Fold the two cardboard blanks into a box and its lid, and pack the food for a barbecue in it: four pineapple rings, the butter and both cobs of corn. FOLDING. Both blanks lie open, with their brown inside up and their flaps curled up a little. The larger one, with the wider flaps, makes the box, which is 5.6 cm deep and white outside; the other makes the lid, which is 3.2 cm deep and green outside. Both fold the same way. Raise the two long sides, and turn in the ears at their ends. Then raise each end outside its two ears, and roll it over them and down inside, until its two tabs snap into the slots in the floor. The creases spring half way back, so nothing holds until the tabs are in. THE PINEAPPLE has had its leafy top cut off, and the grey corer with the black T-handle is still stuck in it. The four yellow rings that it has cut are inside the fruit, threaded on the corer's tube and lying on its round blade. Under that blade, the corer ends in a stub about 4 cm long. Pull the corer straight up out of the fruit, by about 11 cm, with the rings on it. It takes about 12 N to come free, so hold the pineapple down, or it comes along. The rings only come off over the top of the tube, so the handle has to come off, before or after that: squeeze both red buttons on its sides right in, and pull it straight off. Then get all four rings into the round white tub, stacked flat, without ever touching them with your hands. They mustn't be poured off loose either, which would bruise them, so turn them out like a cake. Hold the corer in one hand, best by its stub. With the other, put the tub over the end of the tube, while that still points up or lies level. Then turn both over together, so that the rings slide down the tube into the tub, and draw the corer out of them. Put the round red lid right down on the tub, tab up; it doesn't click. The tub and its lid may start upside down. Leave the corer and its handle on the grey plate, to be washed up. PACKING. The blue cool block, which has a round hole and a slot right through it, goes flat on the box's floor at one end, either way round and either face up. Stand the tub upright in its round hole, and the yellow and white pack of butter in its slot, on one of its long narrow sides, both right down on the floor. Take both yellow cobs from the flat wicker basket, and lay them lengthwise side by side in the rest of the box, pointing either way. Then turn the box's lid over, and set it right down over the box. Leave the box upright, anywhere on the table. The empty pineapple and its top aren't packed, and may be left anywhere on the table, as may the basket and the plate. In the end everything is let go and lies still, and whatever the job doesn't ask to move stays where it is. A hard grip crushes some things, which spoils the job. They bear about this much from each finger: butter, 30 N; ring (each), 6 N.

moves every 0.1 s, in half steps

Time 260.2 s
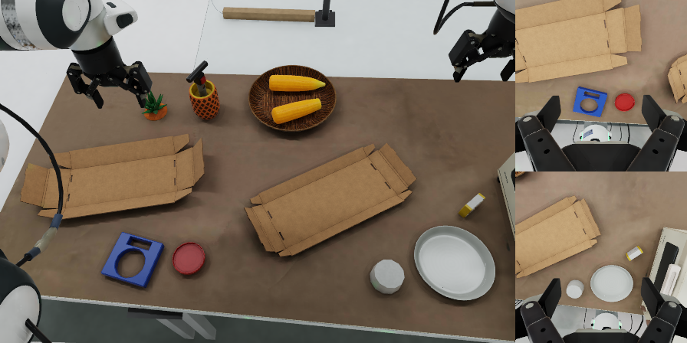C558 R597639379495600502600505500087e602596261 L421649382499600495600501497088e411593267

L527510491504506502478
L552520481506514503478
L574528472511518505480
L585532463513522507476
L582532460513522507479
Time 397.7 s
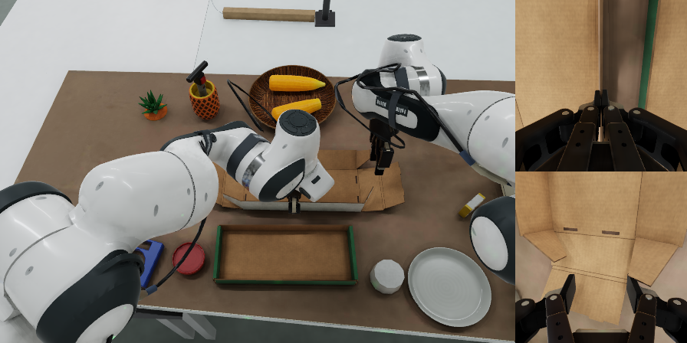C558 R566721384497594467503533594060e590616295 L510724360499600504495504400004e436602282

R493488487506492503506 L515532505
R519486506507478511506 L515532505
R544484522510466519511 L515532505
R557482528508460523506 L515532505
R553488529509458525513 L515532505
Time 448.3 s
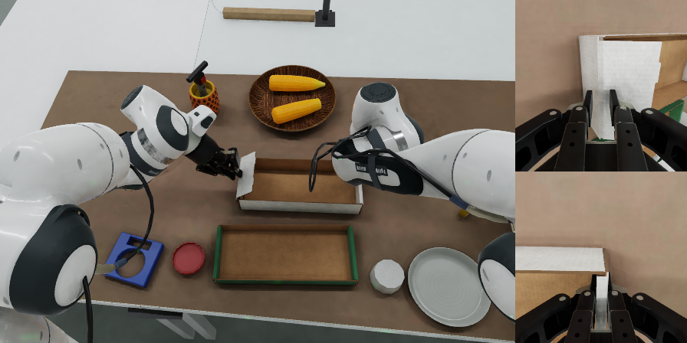C558 R555732381503600500600497495009e584607281 L474718380554584494584445493024e421599285

R509522509499502490491 L537516492501496492522
R509522509499502490491 L528524495503498510511
R509522509499502490491 L518530498507498527500
R509522509499502490491 L510530503508496543494
R509522509499502490491 L506530503507496552500
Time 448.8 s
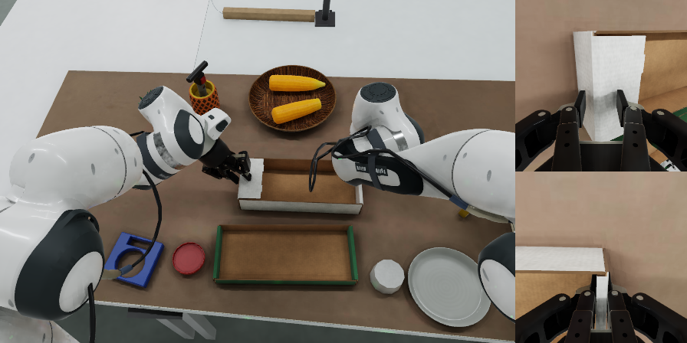C558 R555732381503600500600497495009e584607281 L478722378543590494590457493037e423599285

R509522509499502490491 L503530506507496554491
R509522509499502490491 L499530508507496554491
R509522509499502490491 L495534511509496549491
R509522509499502490491 L493534511508496541500
R509522509499502490491 L493532511507496531500
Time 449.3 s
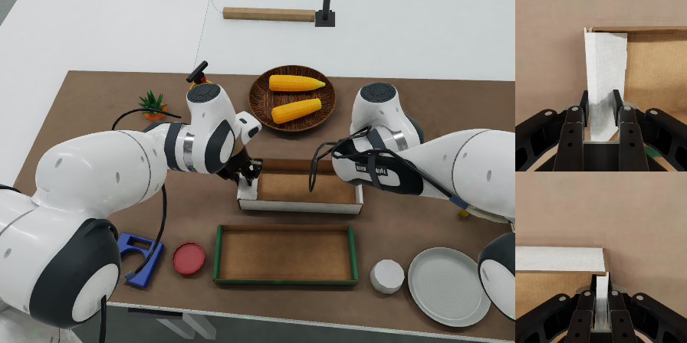C558 R555732381503600500600497495009e584607281 L478726377512599497599488492028e428600286

R509522509499502490491 L493530511506496521494
R509522509499502490491 L493526511504498518494
R509522509499502490491 L491524509503498514495
R509522509499502490491 L493524509503498514500
R509522509499502490491 L497518506503498510500
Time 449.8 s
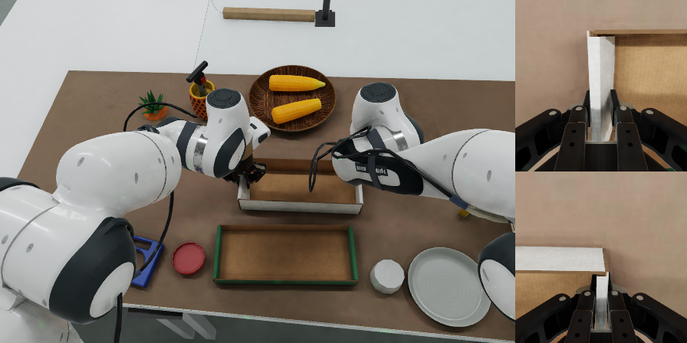C558 R555732381503600500600497495009e584607281 L477730378502600499600498492022e432602287

R509522509499502490491 L496510504503498506500
R509522509499502490491 L496506504
R509522509499502490491 L496502504
R509522509499502490491 L496502504
R509522509499502490491 L496502504
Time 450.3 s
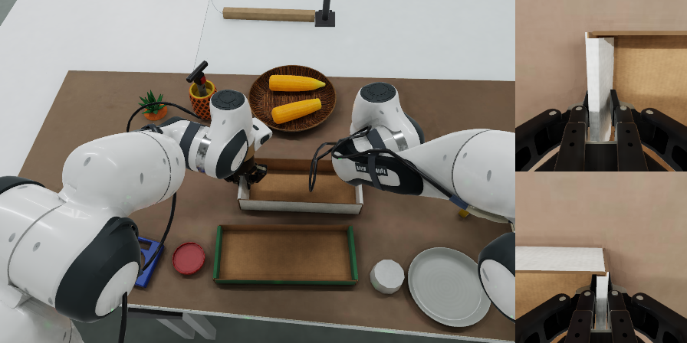C558 R555732381503600500600497495009e584607281 L477731378500600499600500493022e433603288

R509522509499502490491 L496500504
R509522509499502490491
R509522509499502490491
R509522509499502490491
R509522509499502490491 L496500502502500500478
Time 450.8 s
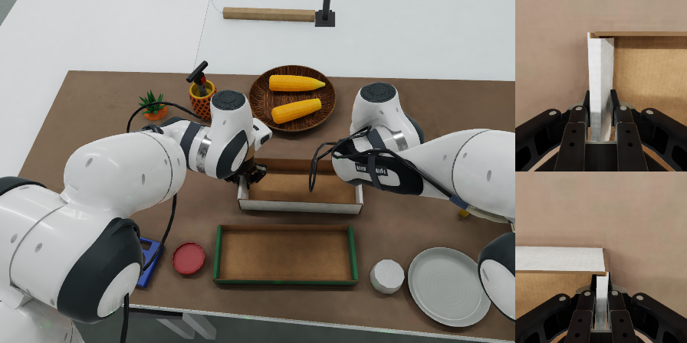C558 R555732381503600500600497495009e584607281 L477731379500600499600500493022e433603288

R509522509499502490491 L494500503502500500478
R509522509499502490491 L494500503502500500479
R509522509499502490491 L500500498500500498491
R509522509499502490491 L500500498500500498491
R509522509499502490491 L500500498500500498491
R509522509499502490491
R509522509499502490491
R509522509499502490491
R509522509499502490491
R509522509499502490491
R509522509499502490491
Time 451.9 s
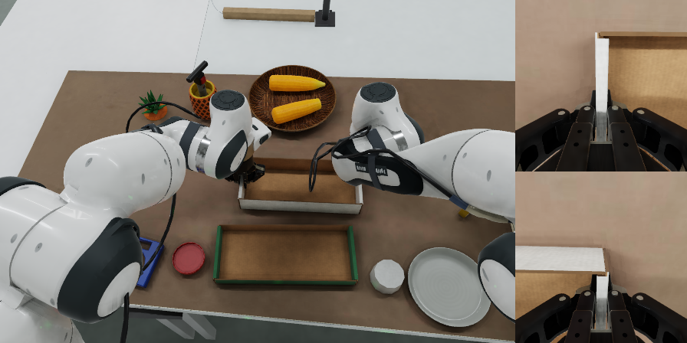C558 R555732381503600500600497495009e584607281 L476731379499600500600501493009e433603288

R507516507499502492514 L500500498500500498514
R502510504499502494500 L500500500
R500504502500502498517 L500500500500500500521
R498498500500500500509 L502500498498500500510
R496490504 L506500495498502500506
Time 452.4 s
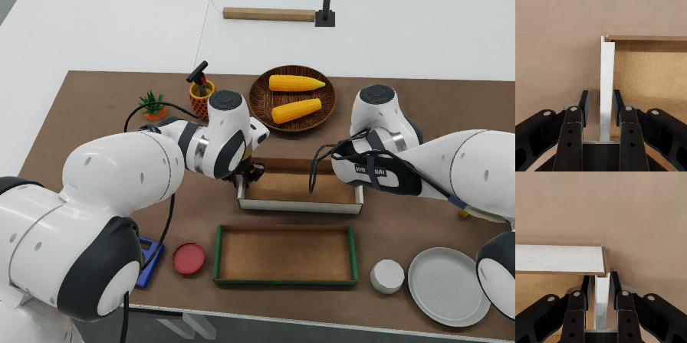C558 R555733380503600499600497495026e584607282 L475732380499600500600501494030e433603288

R495488507 L508500495
R497442506 L508452495
R497398506 L506404495
R493378531505504508500 L495374511501508494500
R492374555507508513500 L478360524505516487500
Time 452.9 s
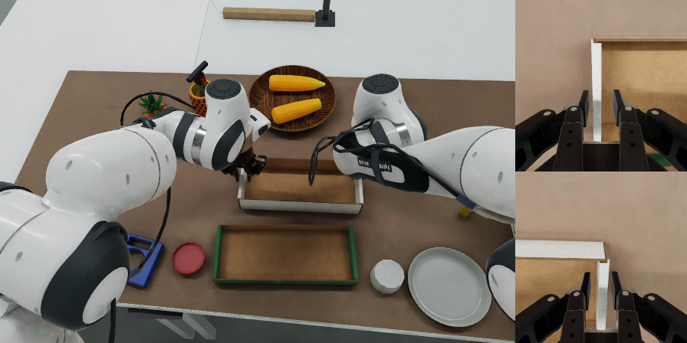C558 R554726381502600500600498495026e585605279 L477724380502600500600498492030e431601285

R490414581508512519500 L461382536506522483507
R494454597508512523500 L452410539506524481507
R495488607509514525500 L456434541506524479507
R492506617509514525500 L462448540506526479511
R485512626509514525500 L466454540506526477511
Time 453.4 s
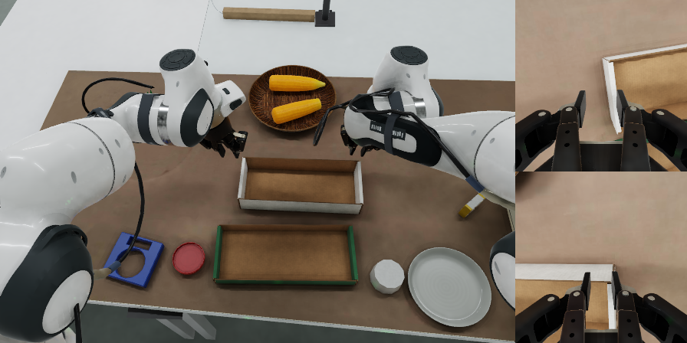C558 R553716395485599505598515486026e588607282 L470705389517598506596485476043e421597280

R481512633511514525500 L468452543508526477511
R479508635511512527500 L468454545510526477500
R479506635511512527500 L468454545510526479500
R479506635511514527500 L470456545510526479500
R482504637511514527500 L470460545512526479500
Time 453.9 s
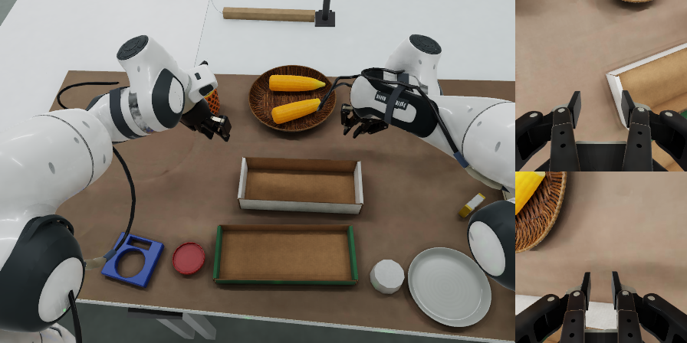C558 R551718411471595510593531479026e588615293 L464698397531595510589475461048e418597281

R480506637509514527500 L470464545512526477500
R479506635509512527500 L471468547512526479500
R481506635507512529500 L471474549512526479500
R481506631507512529500 L471478553514526478500
R481506629505512530500 L471482555514526478500
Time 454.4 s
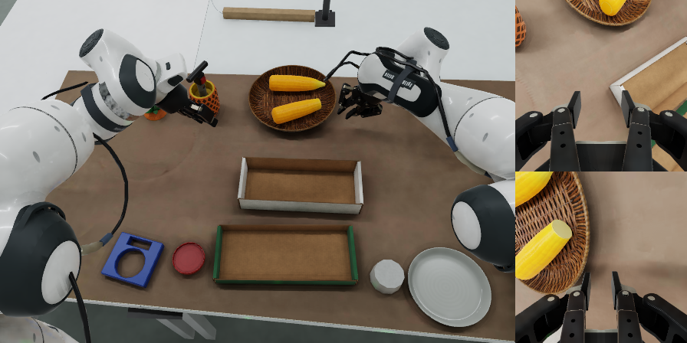C558 R549720432454587518582549471026e591629306 L457691405549586514575467444048e416597283

R484502598504506522500 L466486564518528476500
R487500568503502514500 L461488572521530474500
R488496543503500506500 L456494579525532471500
R489490527 L454498581529532471500
R490488519 L454506585531530471500
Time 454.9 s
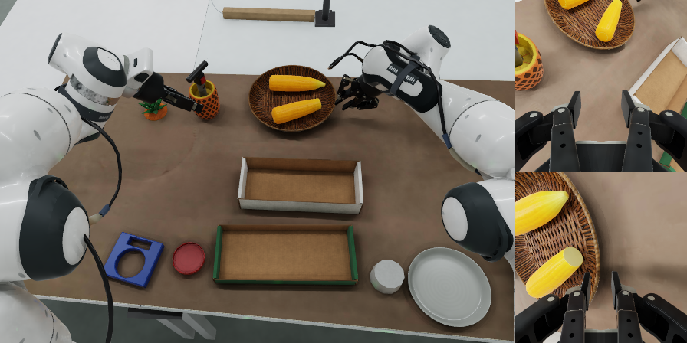C558 R548721441449583520578555470026e593639311 L449688415565574517559465427048e415600291

R493490515 L456512585533530471500
R495492515 L456520585533530472500
R497496512 L457526587535528472500
R499498508 L459534587535526472500
L459540587537526470500
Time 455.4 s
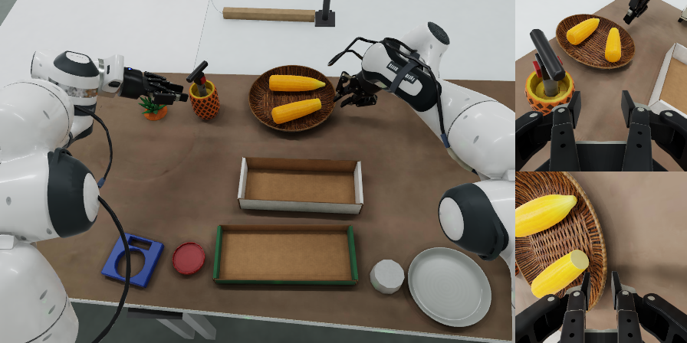C558 R547720443447583520578556472026e592642312 L439690429580555522541476412048e411609306

L462546582535524472500
L465546574532520475500
L472542563526518479500
R504500498 L487530546517514486500
R504500498 L492524537513512489500
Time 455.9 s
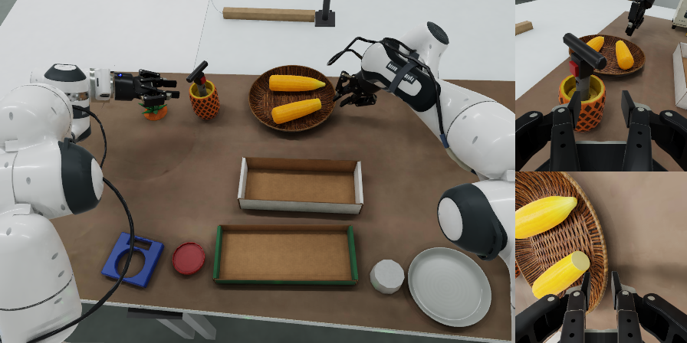C558 R547720443448583520577556471026e592642313 L431697441590537524529491405048e403623320

R504500498 L495518533511510489500
R504500498 L495518529511510489500
L492520523509510491500
L492520521507508491500
L492520519505508491500
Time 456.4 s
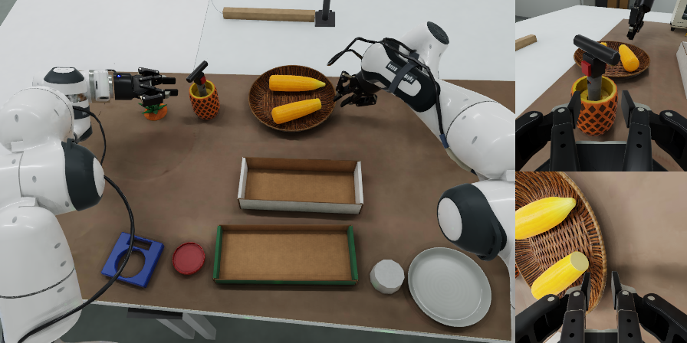C558 R547720443448583520578556471026e592642313 L429699445592530524526497403048e400629325

L494518517505508491500
L494518517505508491500
L497518512503508494500
L499516508502506496500
L503512506500506496500
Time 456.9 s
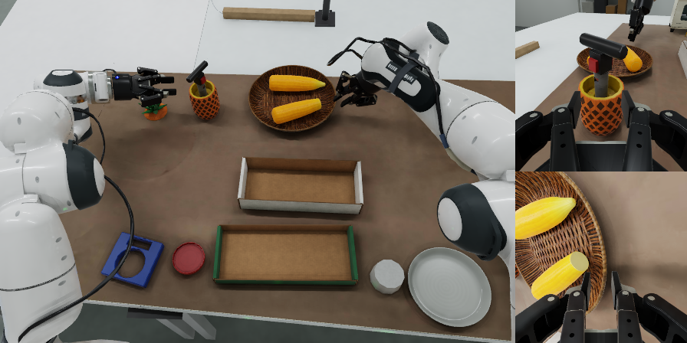C558 R547720443448583520578556471026e592642313 L428700447594527523524501403048e398634327

L504510502498506498500
L504508500496506498500
L504510500496504498500
L502510500
L500508500
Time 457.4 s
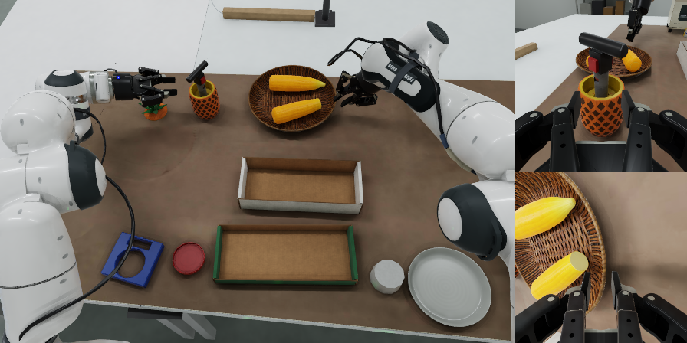C558 R547720443448583520578556471026e592642313 L428701447594526522522501403048e397636328

L500504500
hold
hold
hold
hold
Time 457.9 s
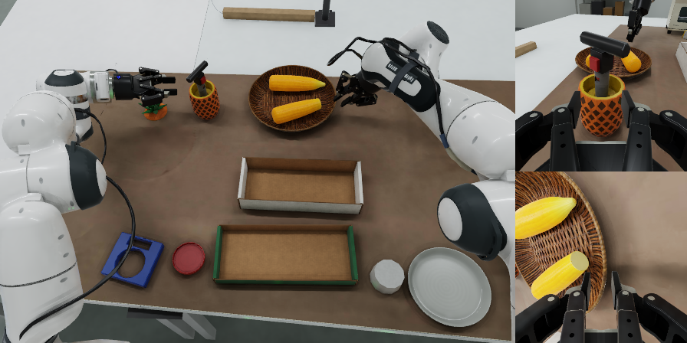C558 R547720443448583520578555471026e592642313 L428701448594526521522499402048e397637329

L500502496
L500502496
L500502496
L500502496
L500500496
hold
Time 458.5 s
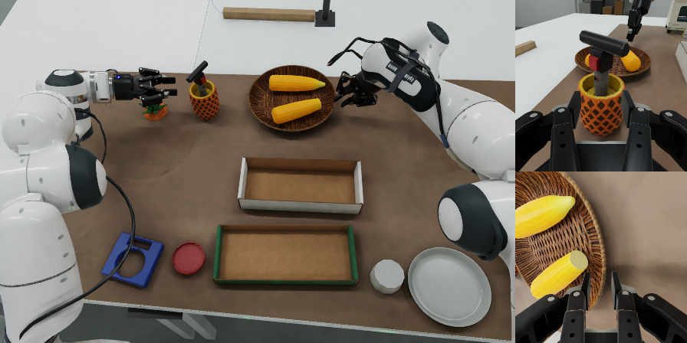C558 R547720443448583520578555471026e592642312 L428701448594526521522499402048e397637329

hold
hold
R494512503 L520504502
R486522505 L539508506
R481534510 L555514510
R477540514 L564522516
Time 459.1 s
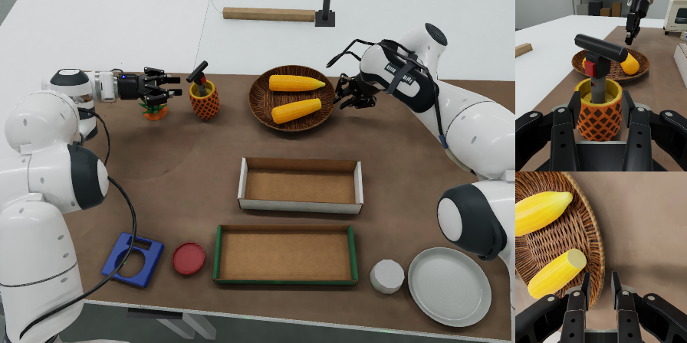C558 R546722442448584518578555470026e592642312 L433701448595525519520499402048e398637329

R482536518 L548522515
R482536524 L544522518
R483532530 L536520518
R483530534506504501500 L534520519
R485522534506504501500 L526518517
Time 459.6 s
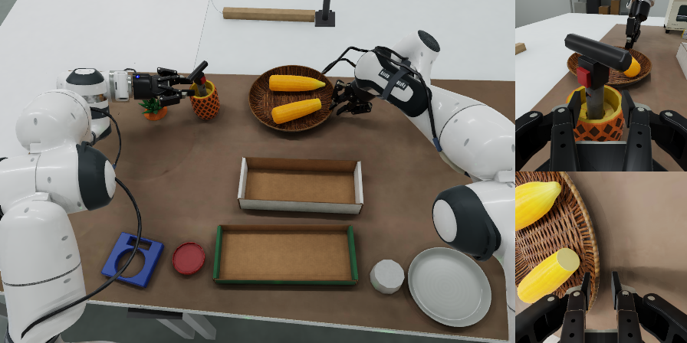C558 R544727441448584517578554470026e591644313 L441703448595526519519499402048e401637329

R487516533506502501500 L524516518
R489510533506502501500 L522514518
R491506531506502501500 L520514520500494500500
R491506529506502501500 L522514520500494500500
R491508527506502501500 L522514522502494500500
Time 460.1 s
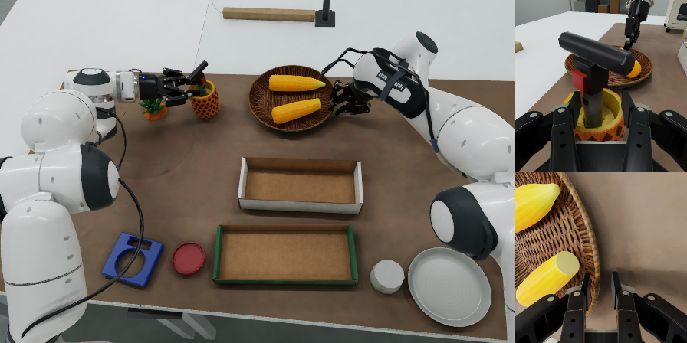C558 R544728441449584517578554470026e591645314 L444705449595527518519499402048e402638330

R493506527506502501500 L522512522502494498500
R494498525506502501500 L518512522502494498500
R496490521 L512510523502494498500
R497484514 L508508523502492500500
R499486508 L504506524502492500500
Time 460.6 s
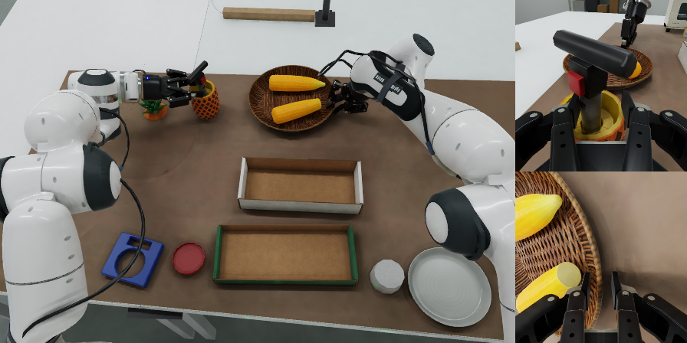C558 R543730445448583520578555470026e590650315 L447706449595527518519499402048e403638330

R500490502 L504506522502492498500
R502498496500500500474 L504504522502494498500
R501502494498500500474 L504504522502494498500
R501504494498500500474 L506506518
R501502494498500500490 L503506512
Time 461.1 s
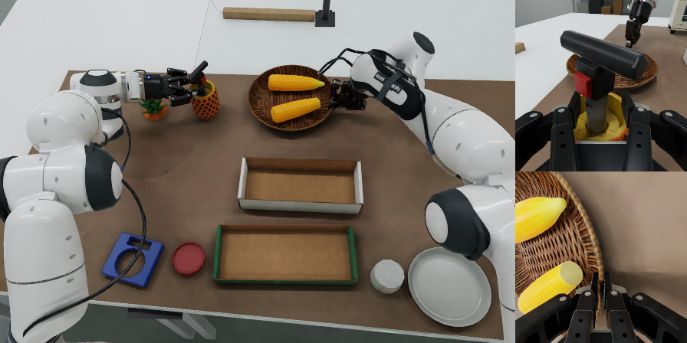C558 R542728446448583521578556470009e590650315 L447706451595526520521499402048e403638330

R501502494498500500492 L501504508
R501502494498500500492 L498502504
R501502494498500500492 L496500500
R501502494
R501502494
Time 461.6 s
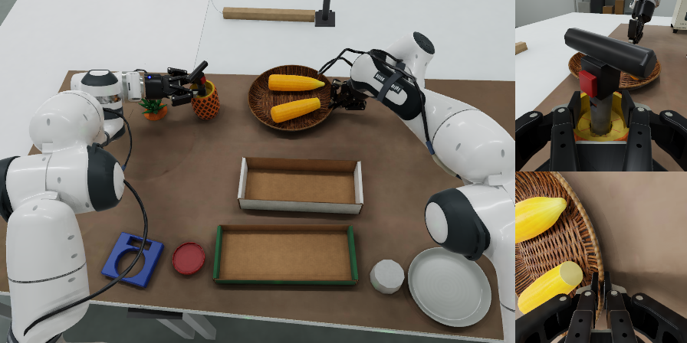C558 R542728446448583521578556470009e590650315 L447707452594526521522499402048e404639331

R501502494
R501502494
R503502494
R503502494
R503502494
R504502496
R504500496
R504500496
R504500496
R504500498
hold
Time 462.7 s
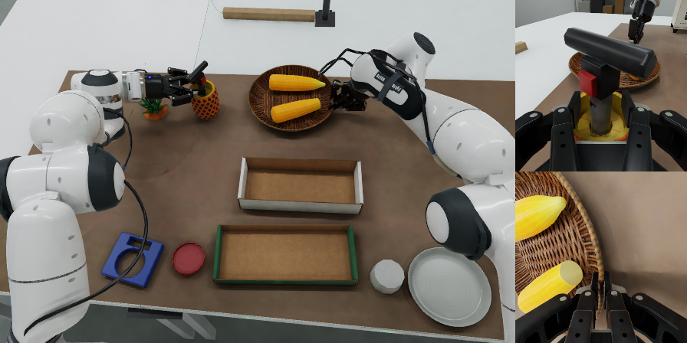C558 R543729445448583520577556470009e590649315 L447707452594526521522499402048e404639331

hold
hold
hold
R514500495 L500500498500500500460
R527498489 L500500498500500500460
R554498478 L500500500500500500460
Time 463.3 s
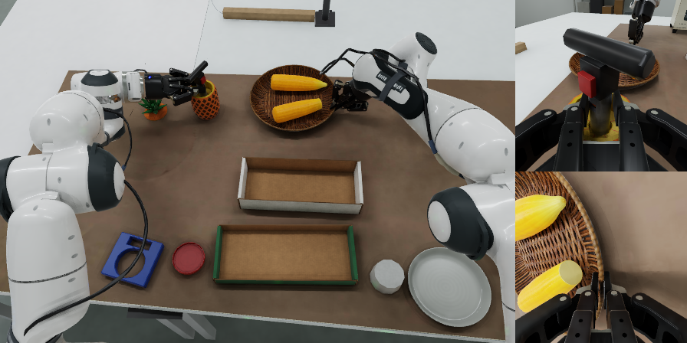C558 R545729444448583520577555469009e591648315 L447707452594526521522499402027e404639331

R575498470 L500500500500500500471
R562498476 L500500500500500500476
R565498471 L500500500500500500476
R567498469506496501492 L500500500500500500476
R550498475506496503492
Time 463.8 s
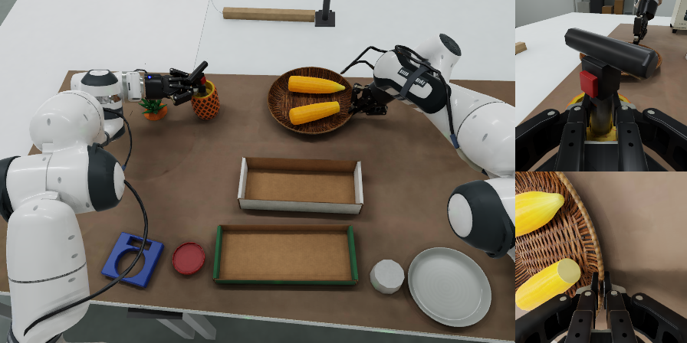C558 R557729440449584518578554467009e596641312 L447707452594526521522499402025e404639331

R560498474508496501492
R566498475508496501492
R553498483508496501492
R560498482508496501492
R568496479510496501492
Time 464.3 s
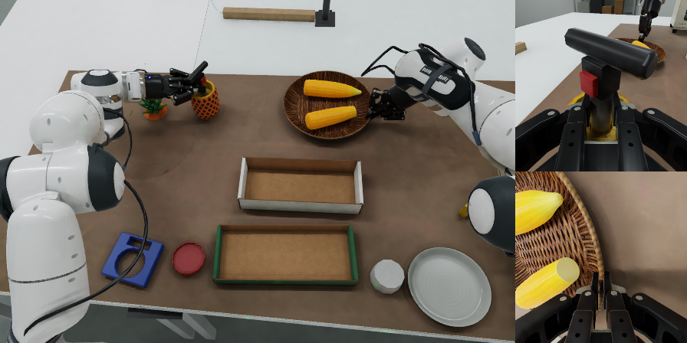C558 R570729434449584517578554467008e601634309 L447707452594526521522499402025e404639331

R555496484510496501492
R562496482510498501492
R568496481510498501492
R555496486510498501492
R563496486510496501492
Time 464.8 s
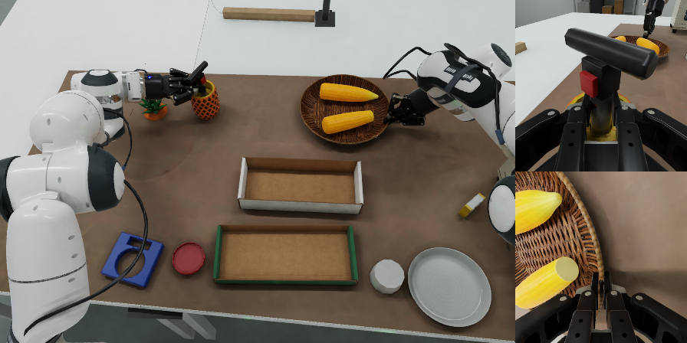C558 R582729429449584517577554467008e606629306 L447707452594526521522499402025e404639331

R571496483510496501492
R557496488510496501492
R565496485508496501492
R573494483508496501492
R557494488508496501492
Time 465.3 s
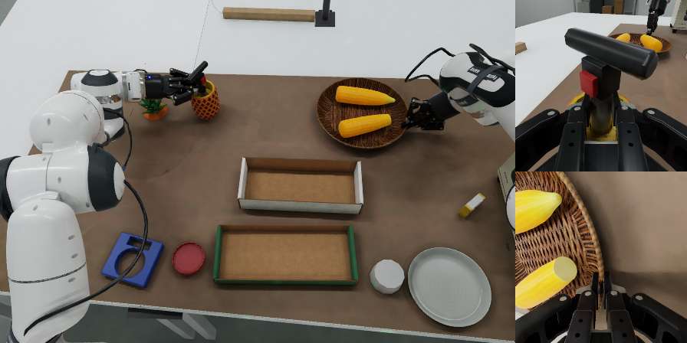C558 R595729424449584518577554467008e611626303 L447707452594526521522499402025e404639331

R561494486508496501492
R559494488508494501492
R555494488508494501492
R540494496508496499492
R534494501510496499492
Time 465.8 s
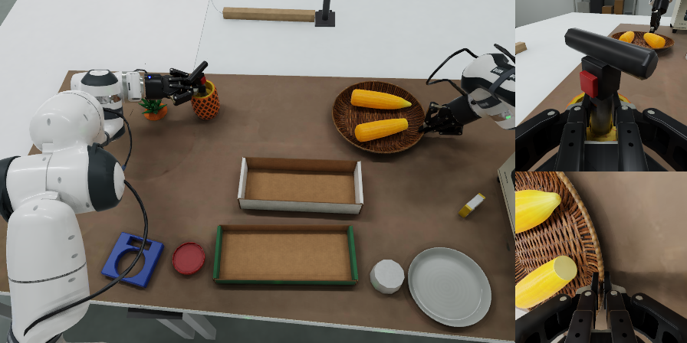C558 R606729419448584518577554466008e614624301 L447707452594526521522499402025e404639331

R528494503510496499492
R528494503510494501492
R529494505510494501492
R527494505508494501492
R523494508508496499492
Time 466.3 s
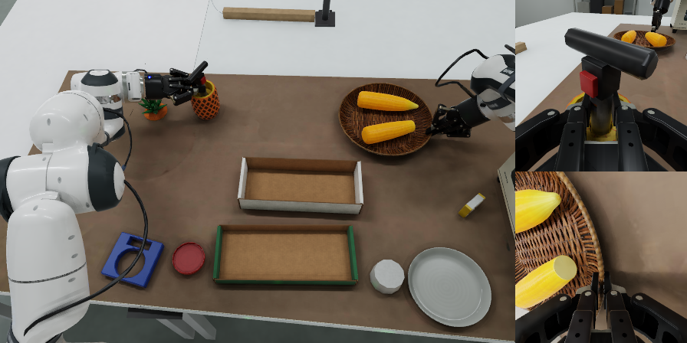C558 R611729417448584517577555467008e616623300 L447707452594526521522499402025e404639331

R521494508510496499492
R521494508510496499492
R519494510510496499492
R513494513510496499492
R510494515510494499492
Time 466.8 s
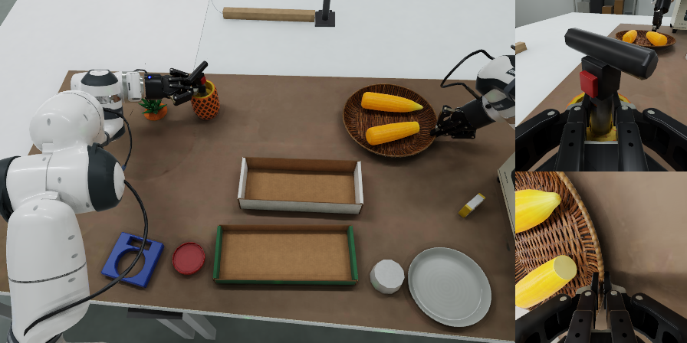C558 R613729416448584518577554466008e616623300 L447707452594526521522499402025e404639331

R506494516510494501492
R506494516510494501492
R506494516508496501492
R504494516508496499492
R502494516506498499492
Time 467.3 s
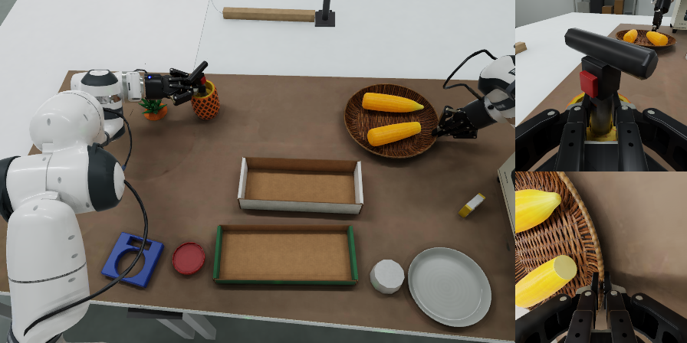C558 R614729416448584518578555469008e617623300 L447707452594526521522499402025e404639331

R498494516
R496494517
R495496515
R497496514
R497498514
